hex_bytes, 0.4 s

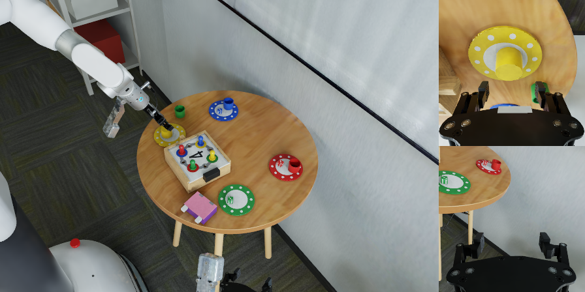R 88 793 302, 55 39 73, 83 -38 -42, 70. L -162 846 842, 40 87 28, -58 0 81, 57. Camera 911, 2 75 66, 100 -2 0

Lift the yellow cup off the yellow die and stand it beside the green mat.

8008008008008008000008697C17E88787E68BF2BC
